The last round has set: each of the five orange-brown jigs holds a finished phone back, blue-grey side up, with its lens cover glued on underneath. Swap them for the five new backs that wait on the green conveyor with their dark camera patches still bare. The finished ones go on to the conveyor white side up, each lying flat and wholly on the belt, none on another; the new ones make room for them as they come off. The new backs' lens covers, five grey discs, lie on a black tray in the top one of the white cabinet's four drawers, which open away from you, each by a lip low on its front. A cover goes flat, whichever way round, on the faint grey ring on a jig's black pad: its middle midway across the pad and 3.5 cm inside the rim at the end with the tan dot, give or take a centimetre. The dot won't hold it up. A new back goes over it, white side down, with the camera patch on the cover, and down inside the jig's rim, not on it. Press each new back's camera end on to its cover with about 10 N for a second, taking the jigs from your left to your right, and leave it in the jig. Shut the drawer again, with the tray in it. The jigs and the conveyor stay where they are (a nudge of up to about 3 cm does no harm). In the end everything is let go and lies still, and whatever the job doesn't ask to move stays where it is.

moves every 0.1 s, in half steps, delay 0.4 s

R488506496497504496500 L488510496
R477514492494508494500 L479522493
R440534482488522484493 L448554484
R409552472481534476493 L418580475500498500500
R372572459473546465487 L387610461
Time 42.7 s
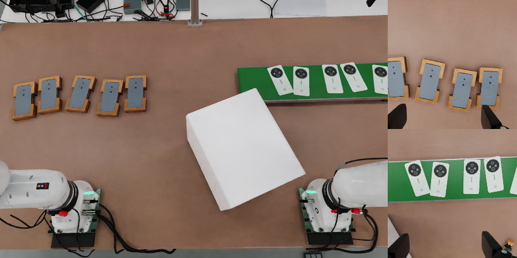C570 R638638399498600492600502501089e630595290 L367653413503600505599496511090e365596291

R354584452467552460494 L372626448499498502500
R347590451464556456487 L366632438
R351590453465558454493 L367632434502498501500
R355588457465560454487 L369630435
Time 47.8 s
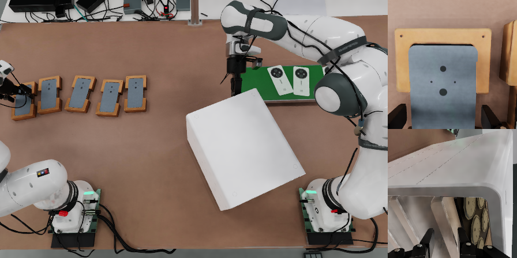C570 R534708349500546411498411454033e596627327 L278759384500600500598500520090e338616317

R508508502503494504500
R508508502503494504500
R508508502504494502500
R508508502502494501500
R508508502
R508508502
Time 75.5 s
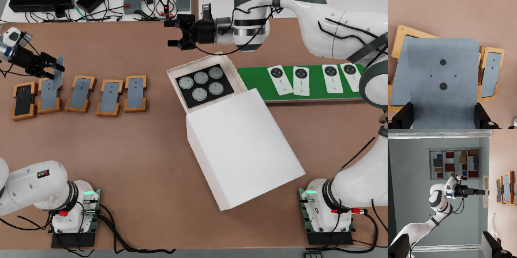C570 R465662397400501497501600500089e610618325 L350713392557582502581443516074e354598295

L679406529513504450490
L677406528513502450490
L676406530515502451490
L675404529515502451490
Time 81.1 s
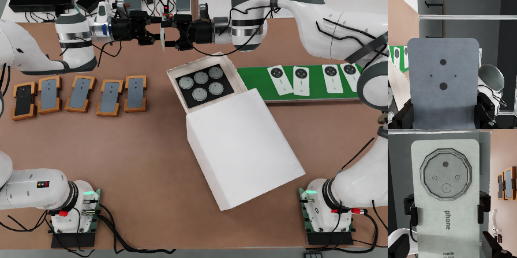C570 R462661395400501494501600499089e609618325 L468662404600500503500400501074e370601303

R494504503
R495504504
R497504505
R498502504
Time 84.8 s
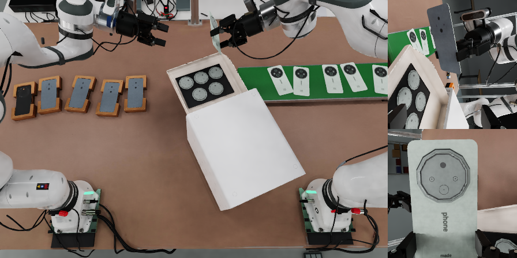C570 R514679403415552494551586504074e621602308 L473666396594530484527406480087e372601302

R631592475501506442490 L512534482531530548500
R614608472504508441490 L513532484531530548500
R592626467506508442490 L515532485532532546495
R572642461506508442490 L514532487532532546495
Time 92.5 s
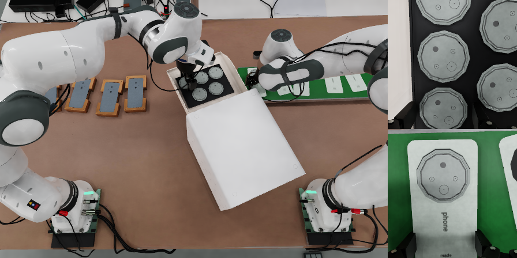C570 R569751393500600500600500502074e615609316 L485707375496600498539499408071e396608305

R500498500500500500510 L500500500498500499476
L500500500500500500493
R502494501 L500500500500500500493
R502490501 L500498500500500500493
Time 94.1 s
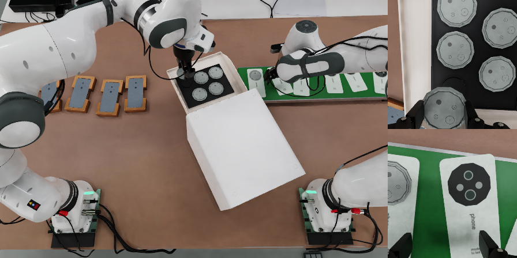C570 R592746399501600501598499519086e623605312 L482691378494600498542501409052e394607303

R494530508 L303532500500468496490
R493526510 L306548490501468494490
R493524512 L308560482503468495490
R493522512 L310566478504468493490
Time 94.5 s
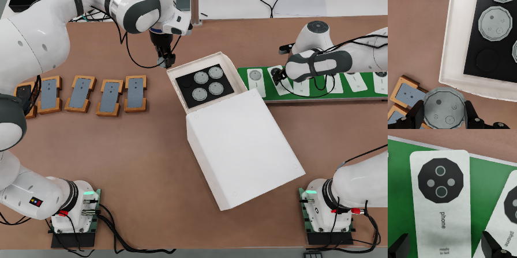C570 R601747399501600501597499525089e626605313 L462684386495600497555501416052e386601298

R493520512 L310566478504466493490
R493520512 L313566478504466493490
R493522512 L316564479504466493490
R493522512 L320564481504468493490
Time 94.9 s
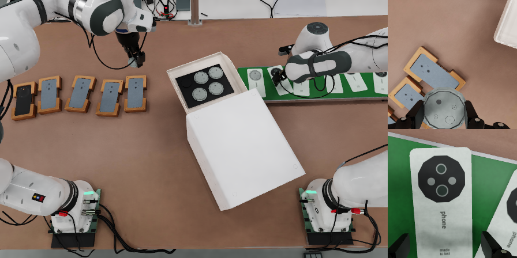C570 R601748399501600500597499526089e626605313 L432691389494600496569501427052e377597290

R493520512 L321564484506468492490
R494516511 L322564485506468492490
R495510509 L323562488506466494490
R495504509 L325560489506466494490
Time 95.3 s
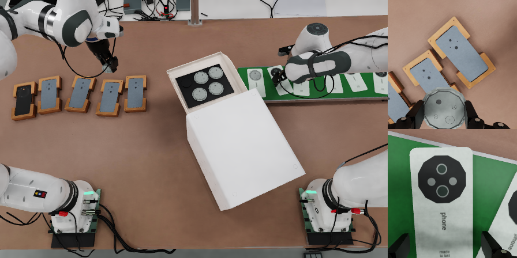C570 R601750399501600500596499527089e626606314 L402701390495600496581502441052e371594285

R496500507 L326562491506466494490
R494498506 L326566496505468496490
R494498506 L326572500505468496490
R494498506 L327576506505468496490
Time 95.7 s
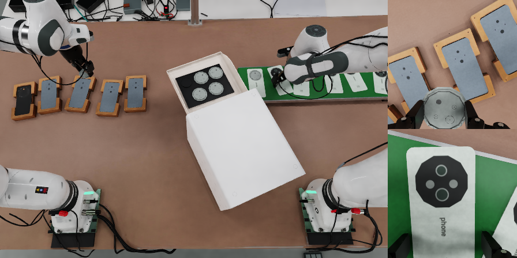C570 R601753399500600500596500527089e626607316 L374711391497600496590501457052e367594285

R497498505 L328576508505468496490
L328574513505466496490
L325572518505466496490
L323572522505466496490
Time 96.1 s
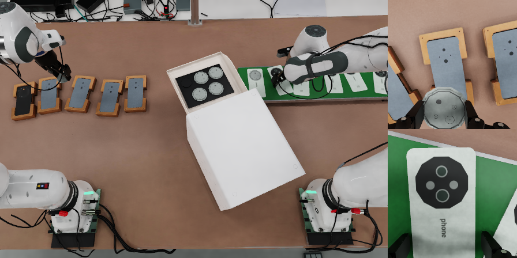C570 R601753400500600500596500527089e626607317 L345720390497600497597502474052e362595289

L322572523504466497490
L320572524504466497490
L331574524504468497490
L342576525506472497490
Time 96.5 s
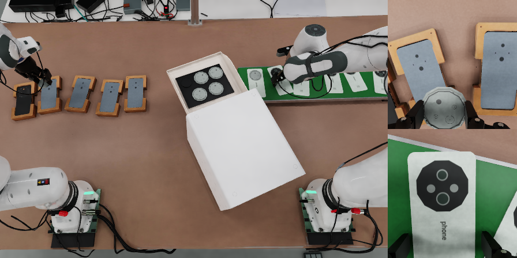C570 R601753401500600500596500527089e626608317 L317730390498600497600502493052e356600298

L375578522506478497490
L403578521505482498490
L441564518505490498490
L471548516505494498490
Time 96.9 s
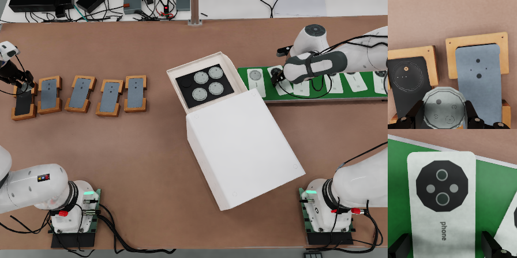C570 R601753401500600500596500527089e626608317 L290740392499600497599502511052e347608310

L488526514505498498490
L497510510506498497490
L499500506506498497490
L500498504506498497490
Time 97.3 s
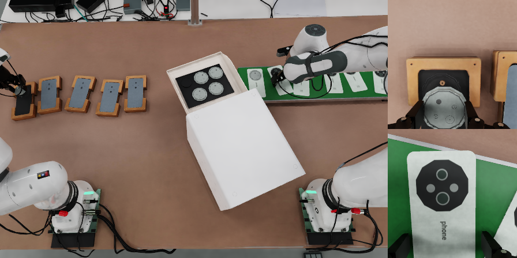C570 R600753400500600500596500527089e626608317 L276751393499600497598502519052e340617319

L502500501506498497490
L502502501506498497490
L501504498505500498490
L501506498
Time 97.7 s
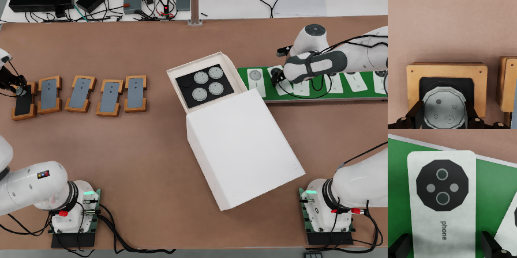C570 R600753400500600500596500527089e626608317 L275753394499600497598502520052e339619321

L505508496
L506510497
L506512497
L506512497
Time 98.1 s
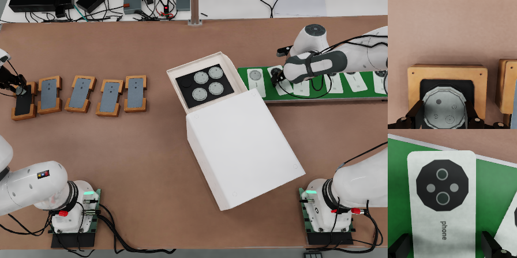C570 R600753400500600500596500527089e626608317 L274753395499600498598501521052e339620321

L506510497
L505506496
L505504496
L505502496
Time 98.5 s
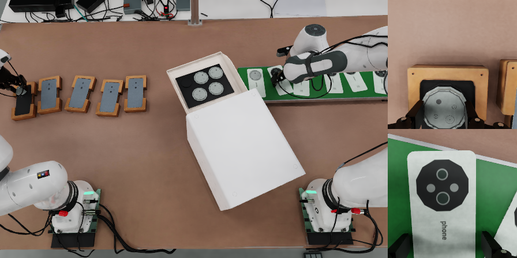C570 R600753400500600500596500527089e626608317 L274754395499600499598501520052e338620321

L505502496
L505500496
L504498497
L503496499
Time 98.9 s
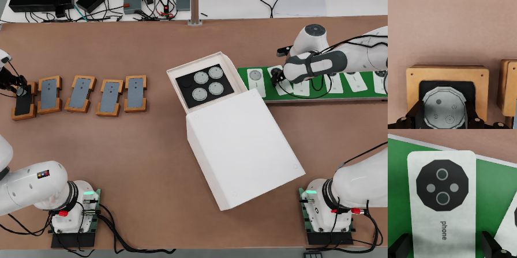C570 R600753400500600500596500527089e626608317 L274755395499600499598501520052e338620321

L503496499
L503496499
L503496499
L501496498
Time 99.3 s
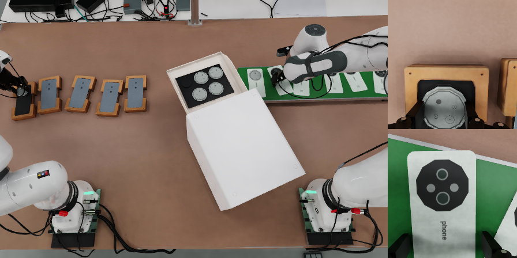C570 R600753400500600500596500527089e626608317 L275756394499600499598501520052e338620321

L501496498
L501496498
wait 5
R500500500500500500496 L500500500500500500515
R500502500 L500500500500500500515
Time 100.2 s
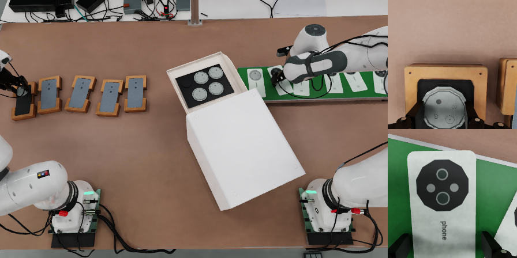C570 R600753400500600500596500527089e626608317 L275755394500600500598501520052e338620321

R500502500500500500492 L500500500500500500515
R500504500
R500506500500500500493 L500494500
R499506502 L500488500
R499506502500500500495 L511470501500500496500
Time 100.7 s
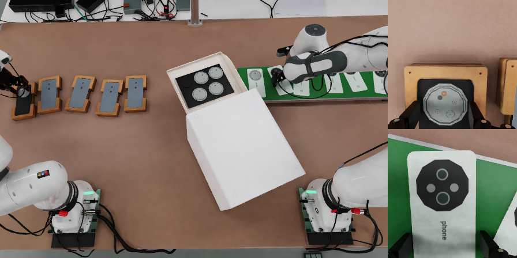C570 R600753400500600500596500527085e626608317 L275755394500600500598501520065e338620321

R500508500 L522454501499500493500
R500508500500500500488 L556436500500502487500
R500508500500500500489 L582422503501502480500
R500504500500500500490 L623416502503502470500
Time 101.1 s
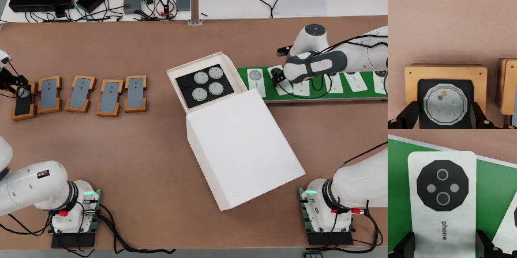C570 R600753400500600500596500527077e626608317 L275754395500600500598501520067e338619320

R500500500500500500492 L650414503504504463500
R494480499499500502492 L667414500503504461505
R488460501500500504492 L673416499504504459505
R467428503498502512490 L675418498504504459506
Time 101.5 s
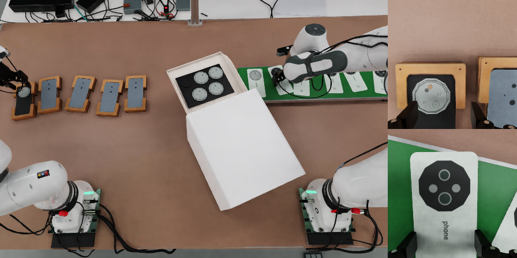C570 R600752401500600500596500527073e626608317 L283746396507600501598493520067e340615316

R450400505499502520490 L673420499504504459500
R421374508497504532490 L671420498504502459500
R402362509495504540490 L670420500502502458500
R387358512494506546490 L669420501502502458500
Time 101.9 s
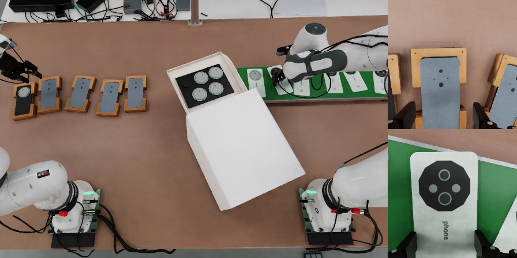C570 R599751401498600499596502527073e625607316 L308733398528596503595472517072e345607309

R379358515494506549490 L669422501502504458500
R375362518495508552490 L668422503504504459505
R374364519494508554490 L670422504504504459505
R375366522492508553490 L670422504504502459506
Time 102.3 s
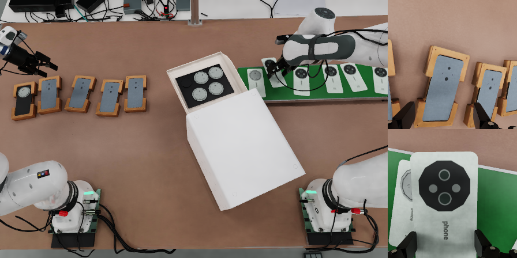C570 R587737401483599497595517525073e626603310 L333721399546589504587454515073e349603303

R377366523492508553490 L672422505501502460500
R376366525492508553490 L671422502501504460500
R376366525492508553490 L670422504501504460500
R373374521492508554490 L670422504504504459500
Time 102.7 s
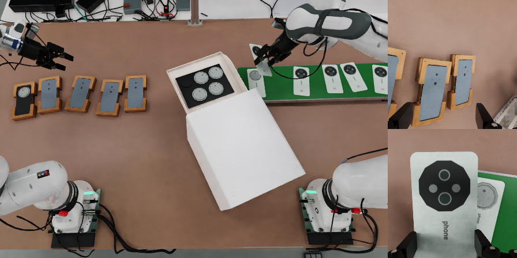C570 R563713403453588494586547520073e625600305 L363707401568573506572432511078e354600298

R369380521492508554490 L669422506504504459500
R363398515492508554490 L669422506502504458506
R357412514489508555490 L669420506501504460506
R347432507489508555490 L671420507501504460507
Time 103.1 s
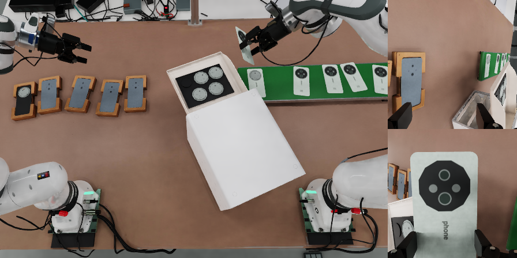C570 R541691404429570493569571515073e624600304 L390694402583556506555417508079e358598296

R339446505489508555490 L670420509502504458500
R332464501490510553490 L670422509502504458500
R326474499490512553490 L669426510502506458500
R334484501489510546490 L658438514502506462500
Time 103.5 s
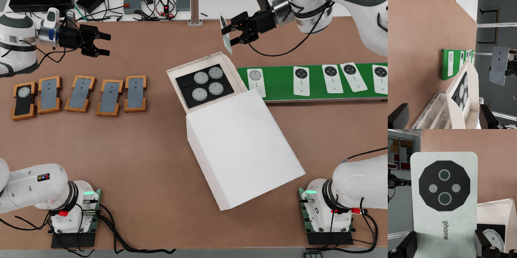C570 R518673402412546492546589510073e623601305 L417682403593536506535407504086e361598296

R345488506489510542490 L648448520502506467500
R369494517490510531490 L626464526500504475500
R388500527492510523490 L612476532499502481500
R424506532495508513490 L581490531497502489500
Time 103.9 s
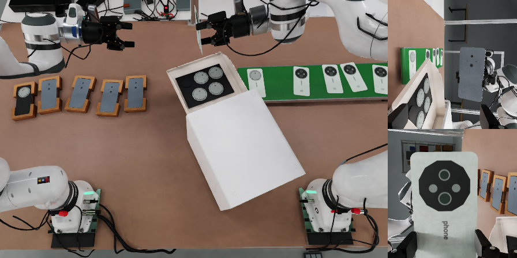C570 R492664397402518493518598505073e620605312 L443668403599515505515401501087e365598297

R451508537496508507490 L555498529497502494500
R476510537496508503490 L531502528
R490512536498508499490 L517502527
R496514529496506498490 L514502525
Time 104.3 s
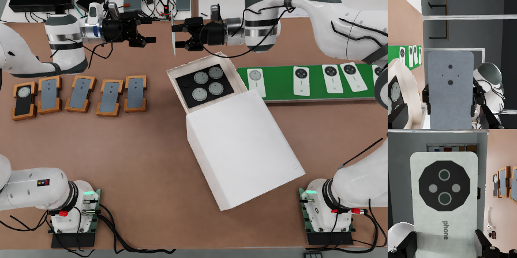C570 R471661393400502494502600501073e614612320 L462662403600502503502400500087e368599300

R498516526497506496490 L513502523
R496518525497506496490 L513502523
R497518523497506496490 L514504521
R494516520 L515504519
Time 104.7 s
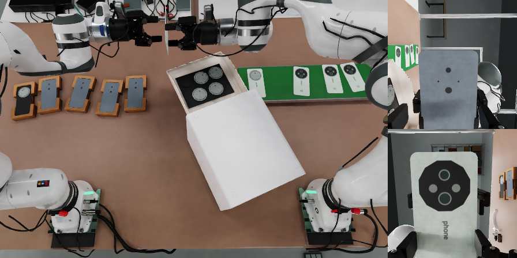C570 R467660394400499494499600501073e612615323 L466661403600501502501400500087e369600302

R493510514 L515504515
R490506506 L511502508
R490502502 L509498505
R492500498 L504496500
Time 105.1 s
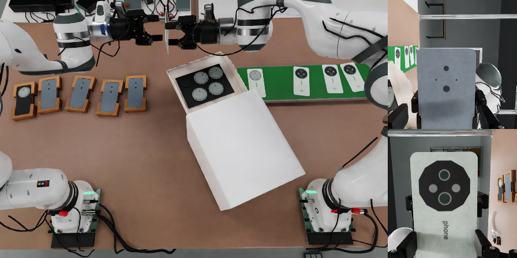C570 R467661396400500497500600501073e612616324 L467662405600500503500400500087e369601303

R494498499 L503496499
R496498498 L501496498
L499496497
L497496496
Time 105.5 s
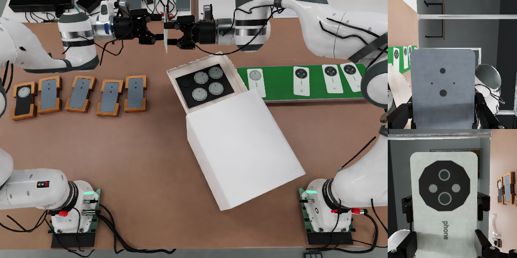C570 R465662398400500498500600500073e611618325 L469662406600500502500400500087e370602306

L497498496
L497498496
L497498496
L497498496
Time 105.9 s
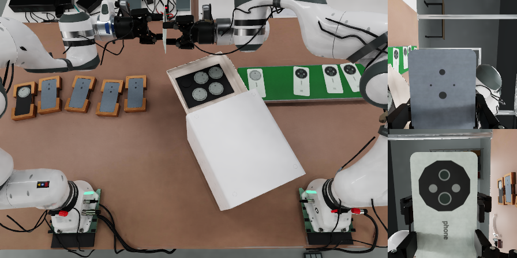C570 R465662398400499498499600500073e611618326 L470662407600500502500400500087e370603306

L497498496
L497498496
L497498496
L497498496
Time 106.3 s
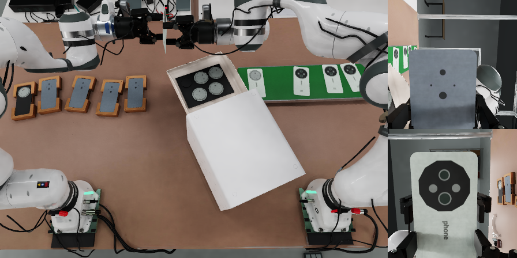C570 R465662398400500498500600500073e611618326 L470662407600500502500400501087e370603306

L497498496
L497498496
L497500496
L497502496
L497502496
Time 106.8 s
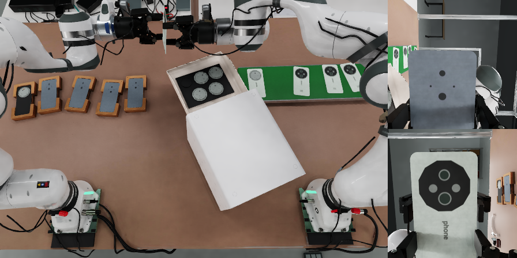C570 R465662397400500497500600500073e611618326 L470662407600500502500400501087e370602306

L497504496
hold
hold
hold
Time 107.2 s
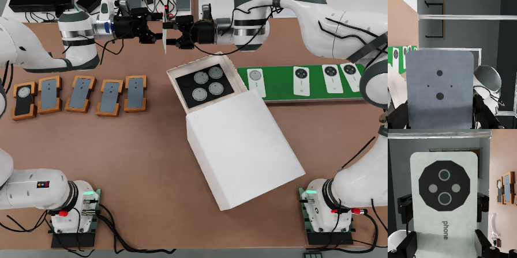C570 R465662397400500497500600500073e611618326 L470661407600500502500400501087e370602306

hold
hold
L502498501502500501479
L502498501502500501479
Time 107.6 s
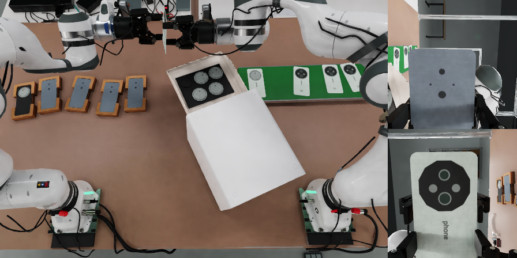C570 R465662397400500497500600500073e611618326 L470662406600500503500400501087e370602305

L502500501502500501481
L504496497501500498493
L504496497501500498493
L505496498501500498493
R502502496500500500516 L504496497
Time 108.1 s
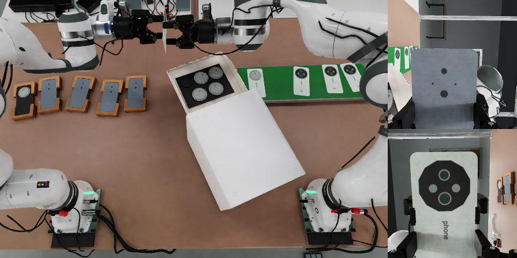C570 R465662398400500497500600500073e611618326 L469662406600501503501400501073e370602305

R502502496500500500516 L504498497
R502502496500500500516 L495498497
R502502496500500500506 L481502497502500501490
L443516497501500507490
L410528495500500513490
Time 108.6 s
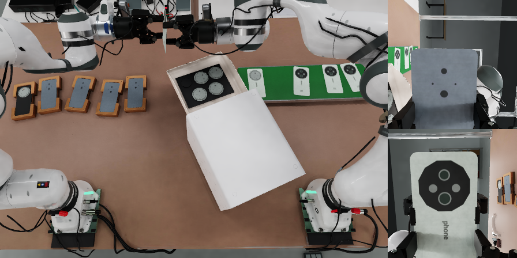C570 R465662398400500497500600500078e611618326 L469662406600500503500400501073e370602305

L367548486498500521490
L339562480496500529490
L320574472494500537490
L316578468491498543490
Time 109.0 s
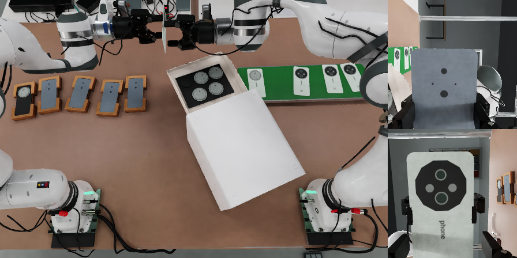C570 R465662397400500497500600500089e611618326 L468662406600501504501400501073e370601304

L317582466490498544490
L319582465490498544490
L321586466490498544490
L320588468489498546490
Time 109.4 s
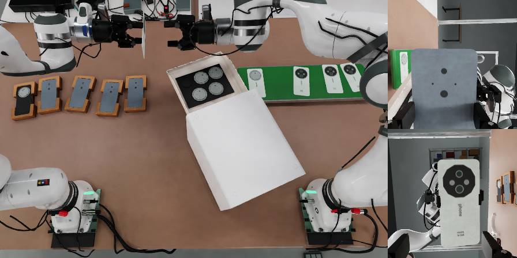C570 R465663397400500497500600500089e611618326 L445671406599515505515401501073e366599299

L319590470489498546490
L320590472489496546490
L319590474489496546490
L317590473489496546490
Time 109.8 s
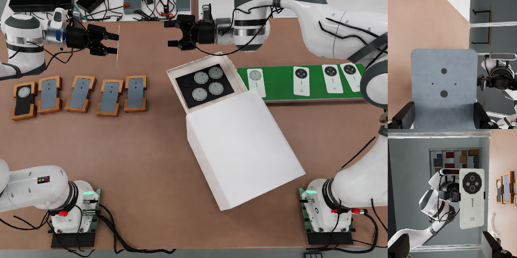C570 R465662397400501497501600500089e611618325 L418682402593536506536407503073e363597294

L317590473489496546490
L315590472489496546490
L315592474489496546490
L314594476489496546490
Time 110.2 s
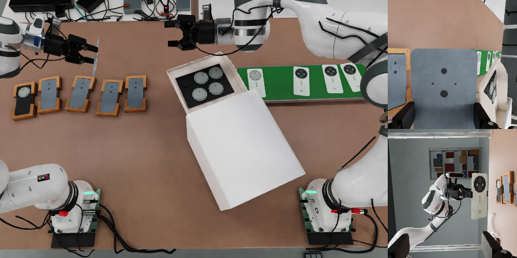C570 R465662397400501497501600500089e611618325 L395693399584554507553416506073e360596292

L313598478489496546490
L313602478487496545490
L312602479487496545490
L311602481487496545490
